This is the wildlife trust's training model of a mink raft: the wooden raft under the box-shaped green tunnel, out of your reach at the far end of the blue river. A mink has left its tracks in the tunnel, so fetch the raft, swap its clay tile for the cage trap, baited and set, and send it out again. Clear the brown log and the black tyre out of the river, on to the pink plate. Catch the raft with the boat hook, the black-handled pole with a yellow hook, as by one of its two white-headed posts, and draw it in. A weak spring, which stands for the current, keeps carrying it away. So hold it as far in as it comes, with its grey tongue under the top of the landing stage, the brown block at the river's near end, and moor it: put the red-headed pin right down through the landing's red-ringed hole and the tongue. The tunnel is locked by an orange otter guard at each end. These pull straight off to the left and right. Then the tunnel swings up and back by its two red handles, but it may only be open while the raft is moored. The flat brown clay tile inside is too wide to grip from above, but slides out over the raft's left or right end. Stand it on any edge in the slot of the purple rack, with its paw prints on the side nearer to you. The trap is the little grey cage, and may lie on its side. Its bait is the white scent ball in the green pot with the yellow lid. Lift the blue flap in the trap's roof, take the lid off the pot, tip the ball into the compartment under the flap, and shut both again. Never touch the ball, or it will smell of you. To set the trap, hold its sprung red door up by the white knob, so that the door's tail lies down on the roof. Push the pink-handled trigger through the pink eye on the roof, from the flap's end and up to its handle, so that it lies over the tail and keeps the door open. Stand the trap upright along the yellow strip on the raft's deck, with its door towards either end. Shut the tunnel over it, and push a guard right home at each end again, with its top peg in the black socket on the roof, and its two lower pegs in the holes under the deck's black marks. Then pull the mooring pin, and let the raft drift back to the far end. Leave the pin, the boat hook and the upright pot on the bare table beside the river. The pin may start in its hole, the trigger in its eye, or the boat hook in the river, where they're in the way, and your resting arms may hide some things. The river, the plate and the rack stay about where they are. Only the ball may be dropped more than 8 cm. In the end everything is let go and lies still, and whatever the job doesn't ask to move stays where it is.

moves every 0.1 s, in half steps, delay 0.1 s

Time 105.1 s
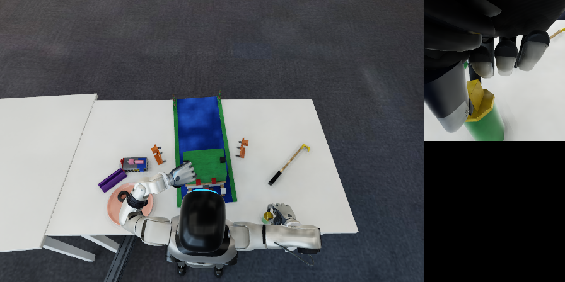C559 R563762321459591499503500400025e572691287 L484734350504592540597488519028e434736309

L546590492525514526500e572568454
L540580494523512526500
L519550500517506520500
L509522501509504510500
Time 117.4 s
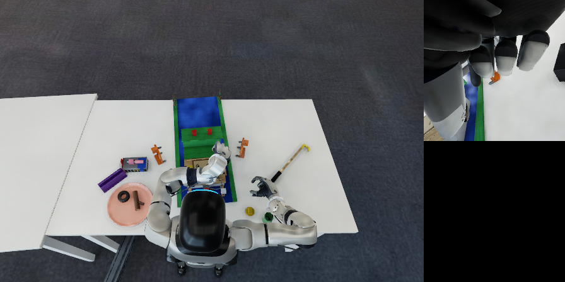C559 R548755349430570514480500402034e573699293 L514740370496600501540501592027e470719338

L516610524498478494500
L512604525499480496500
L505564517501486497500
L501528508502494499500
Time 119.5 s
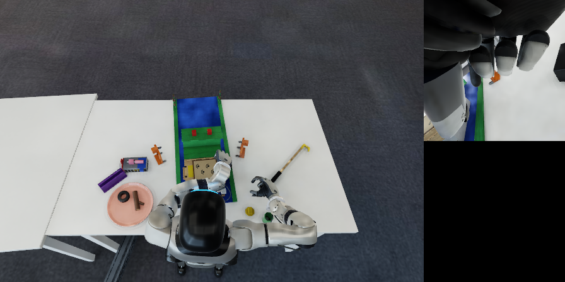C559 R548755349430570514480500402035e573699293 L516759374498600500529500596000e477728331

L500532500
L499528498
L497520499
L493510498
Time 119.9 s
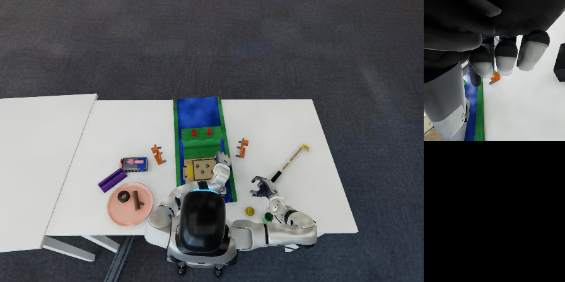C559 R548755349430570514480500402035e573699293 L516763374498600501528500596000e477730330

L486506496
L470504493
L455502491
L447502492
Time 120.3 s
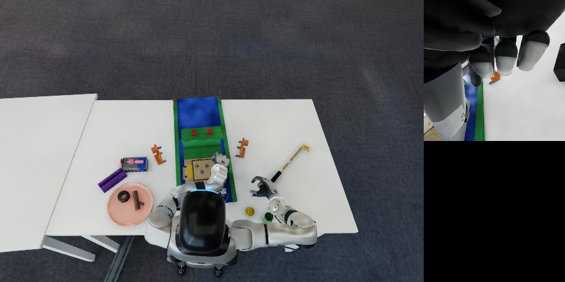C559 R548755349430570514480500402035e573699293 L512763373499600500529500596000e472731330

L446502490
L444504488
L444506488
L444506488
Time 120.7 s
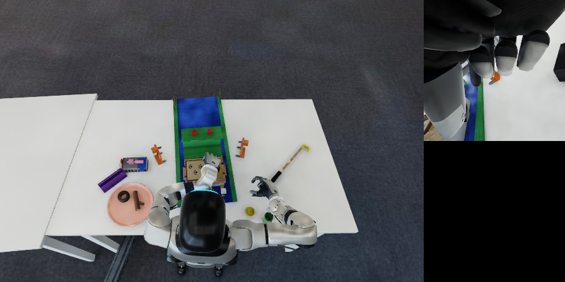C559 R548755349430570514480500402035e573699293 L502763372499600501529499596000e462733330

L444506488
L462506491
L483506493
L494506495
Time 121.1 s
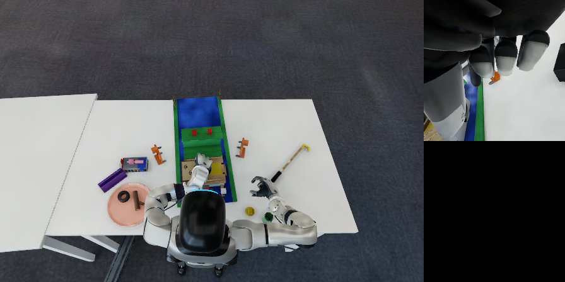C559 R548755349430570514480500402035e573699293 L495763372499600501530499595000e455733329

L494506495
L494506495
L494506495
L495506497
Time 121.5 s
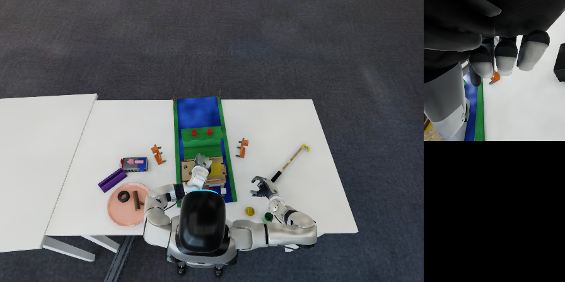C559 R548755349430570514480500402035e573699293 L495763371499600501530499595000e455733329

L495506497
L497506499
L497504499
L502500499
L509494501
L522488504
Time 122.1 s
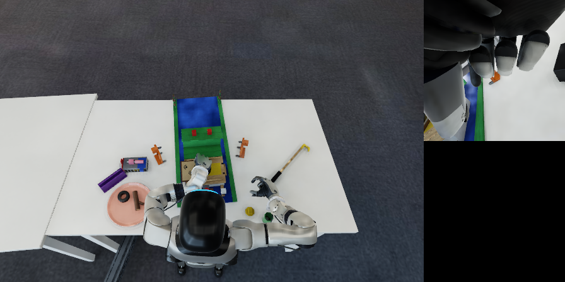C559 R548755349430570514480500402035e573699293 L495763371499600500529500596000e456733329

L533484506
L538492507
L538498509
L526506509
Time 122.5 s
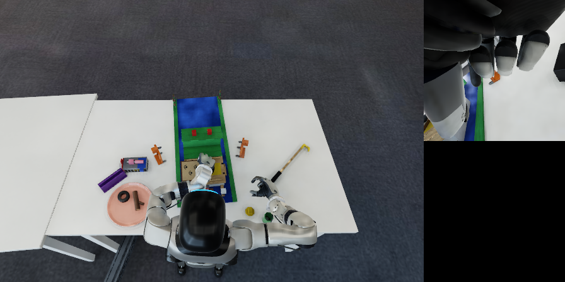C559 R548755349430570514480500402035e573699293 L500763372498600497528503596000e459732330

L515512508
L508512504
L506510500
L499508498
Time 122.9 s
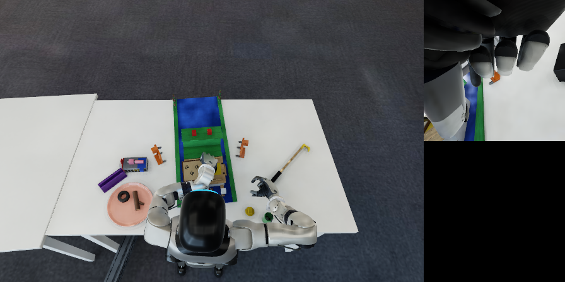C559 R548755349430570514480500402035e573699293 L501763373500600500528500596000e461733330

L492508494
L481508493
L468510491
L460510492
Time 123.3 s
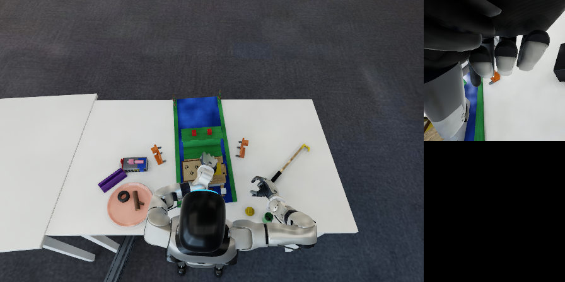C559 R548755349430570514480500402035e573699293 L500763373500600502531498595000e459733329

L457510490
L470510493495498504500
L482508495495496504500
L490510495494496502500
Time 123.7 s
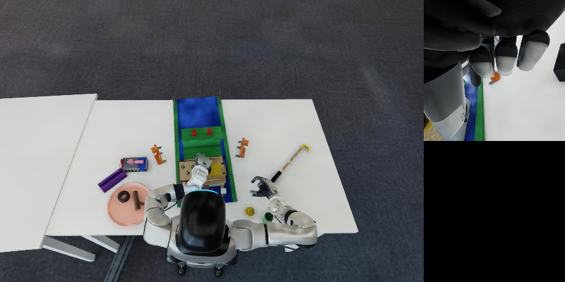C559 R548755349430570514480500402035e573699293 L495763372500600503531497595000e455733328

L490510495494496502500
L491510497
L491510497
L492510496
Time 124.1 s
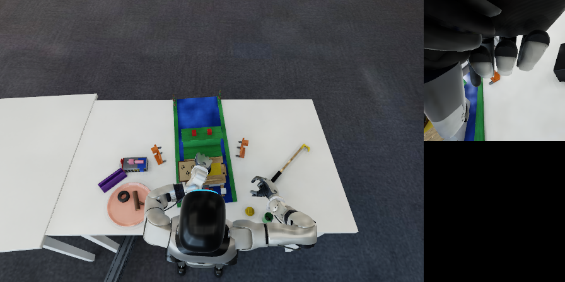C559 R548755349430570514480500402035e573699293 L495763372501600502530498595000e455733328

L492510496
L488508495
L486506494
L477504493
L472502492
L460476494492492496500
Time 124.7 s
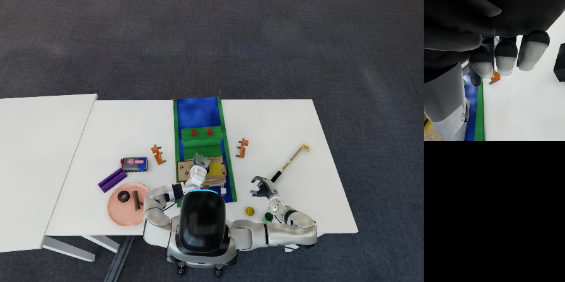C559 R548755349430570514480500402035e573699293 L492763372500600501529499596000e452732328

L452450494488486489500
L434430498479472473500
L427418502473462460500
L423424503469454455500
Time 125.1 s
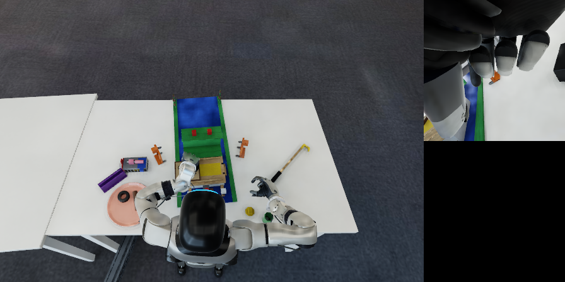C559 R548755349430570514480500402035e573699293 L478755370510598485512513598000e443729327

L432434503468452451500
L447450504468450451500
L453464504466448452500e475466500
L464476505465448455500e480468502
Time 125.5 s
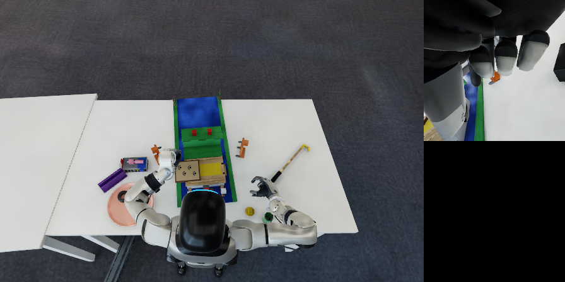C559 R548755349430570514480500402035e573699293 L467747370542587473489535593000e437723326

L471484503463448455500
L478490503464446453500
L475490506465444455500
L473488507465444456500
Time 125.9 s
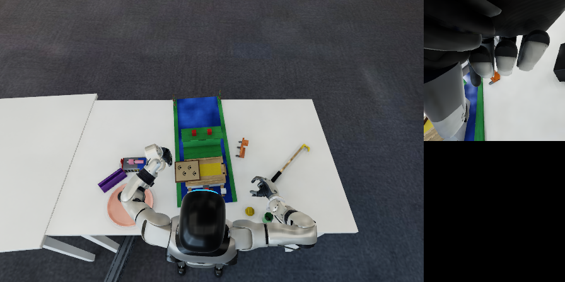C559 R548755349430570514480500402035e573699293 L462746369571565472474561575000e434720326

L472490505463446457500e488476502
L477490505463446457500
L478496503463446455500
L487510504463446457500
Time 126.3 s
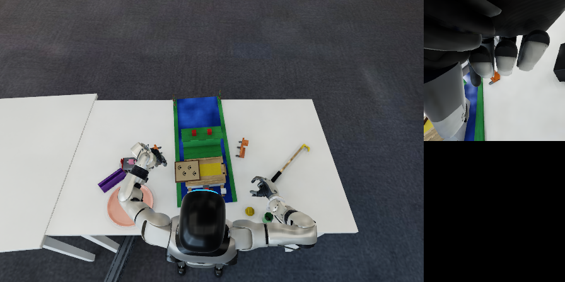C559 R548755349430570514480500402035e573699293 L457746369591539487472583548000e433719326

L495518504463446457500
L509540503461446458500
L521556502461446456500
L530570503461444458500
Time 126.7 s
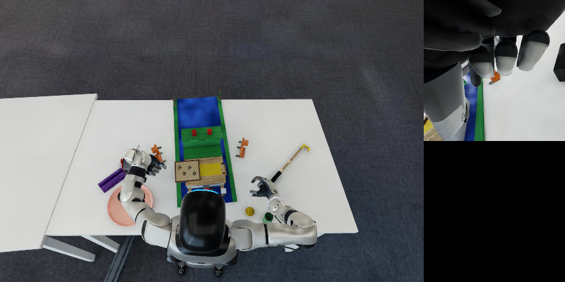C559 R548755349430570514480500402035e573699293 L459754368599513511485597518000e436722326

L530576503462444460500
L518548505477464474500e520518502
L504520505491482490500e503498503
L499500504
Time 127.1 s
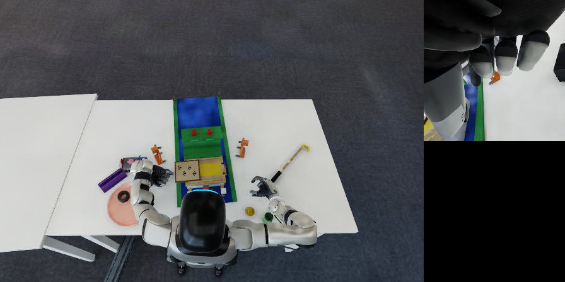C559 R548755349430570514480500402035e573699293 L462764368594499534501600499000e441728326

L503498503
L499496504
L499496504
hold
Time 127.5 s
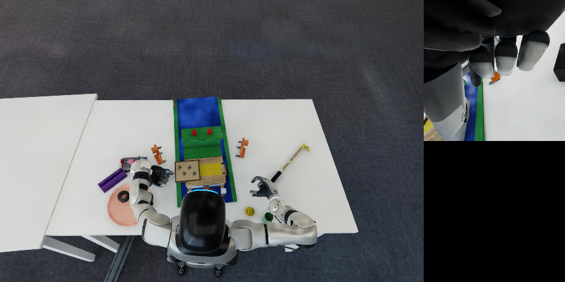C559 R548755349430570514480500402035e573699293 L463763368594499534501600500000e440727326

hold
hold
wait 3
L500500500500500500526
L500500500500500500526
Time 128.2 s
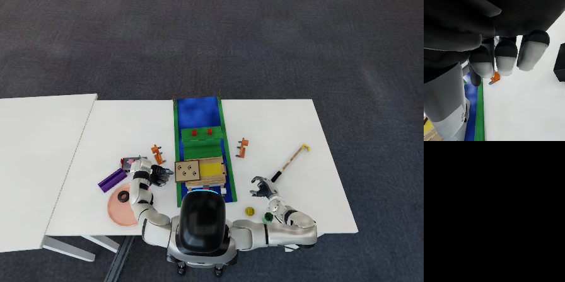C559 R548755349430570514480500402035e573699293 L463763368594500534500600500007e440727327

L500500500500500500515
hold
hold
hold
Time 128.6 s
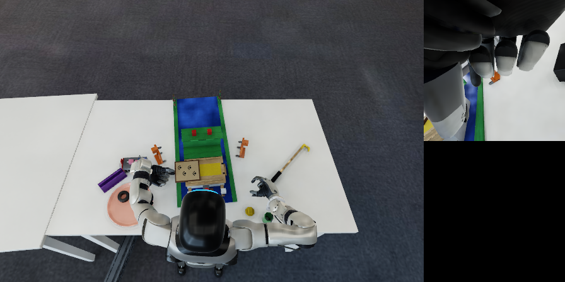C559 R548755349430570514480500402035e573699293 L462763368594500534500600499021e440727327

hold
L504500501
L509500501
L520500502
L530498503501498497500
L530498503
L526500502
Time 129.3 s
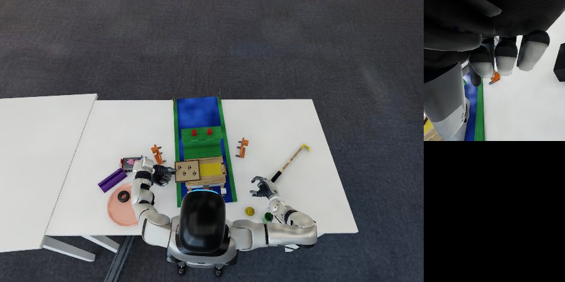C559 R548755349430570514480500402035e573699293 L466763369594499535501600500021e441728327

L515502502
L508502499
L504502499
L504502499
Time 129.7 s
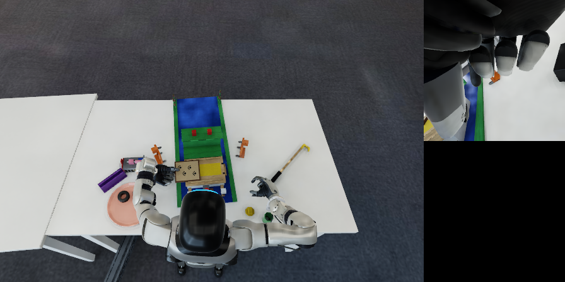C559 R548755349430570514480500402035e573699293 L468763369593499536501600500021e442729327

L504504499
L503504497
hold
hold
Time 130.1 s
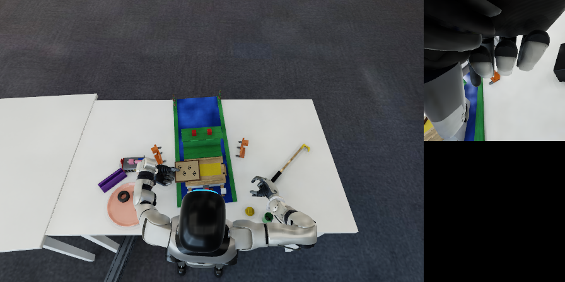C559 R548755349430570514480500402035e573699293 L468763369594499535501600500021e442729327

hold
L500500500500502500476
L502500499500502500476
hold
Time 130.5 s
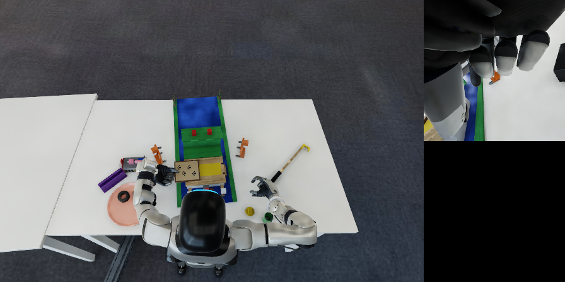C559 R548755349430570514480500402035e573699293 L468763369594499535501600499006e442729327

hold
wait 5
L492492501
L485486500501500502497
L474474498502502506497
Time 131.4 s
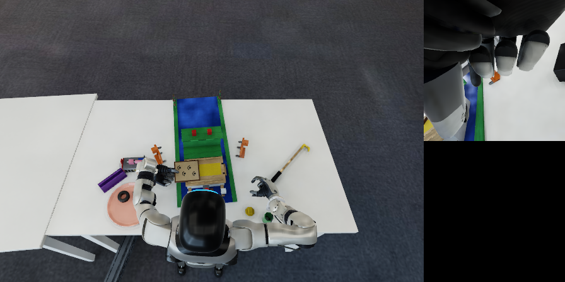C559 R548755349430570514480500402035e573699293 L467763369594501535499600500006e441728327

L468464498502504506497
L453446496507508515497
L443434493509512522497
L434426489513518534497
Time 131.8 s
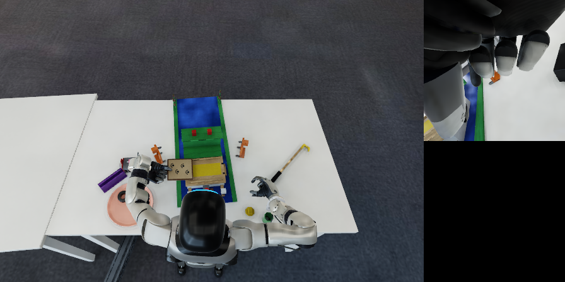C559 R548755349430570514480500402035e573699293 L458754369595510531488599505006e435721326

L431428488513522540497
L425442488514524546497e464412484
L420456487516524550497e471420480
L420476485516524550497
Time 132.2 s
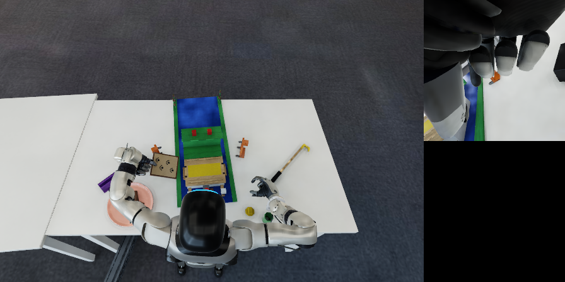C559 R548755349430570514480500402035e573699293 L443741368592534521462590519006e428708324

L420490487514526552497
L420498492517526555497
L413496496523526558497
L411498497523526558497
